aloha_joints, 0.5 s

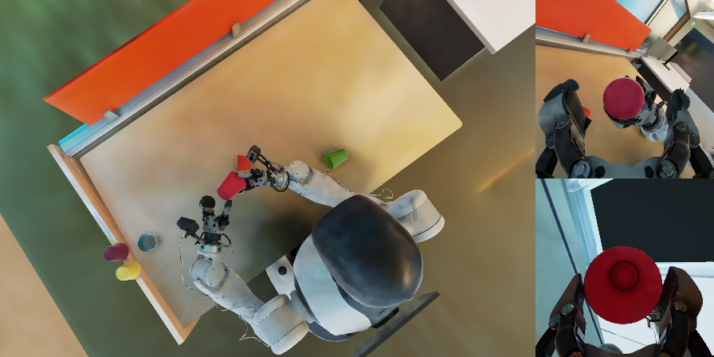R joints -77 -92 64 -86 29 -3 41, 426 118 312, 46 81 38, -14 48 -87, 85. L joints 98 -79 -110 -123 9 -26 -52, 401 198 367, 71 -70 7, -59 -53 61, 91. Camera 252 102 1454, 10 -7 -99, -60 -80 0
[1.713, -1.385, -1.917, -2.146, 0.165, -0.461, -0.902, 0.76, -1.349, -1.605, 1.122, -1.505, 0.499, -0.057, 0.709, 0.70]

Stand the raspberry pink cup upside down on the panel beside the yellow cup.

[1.691, -1.446, -1.821, -2.122, 0.297, -0.471, -0.857, 0.77, -1.349, -1.605, 1.122, -1.506, 0.499, -0.057, 0.710, 0.37]
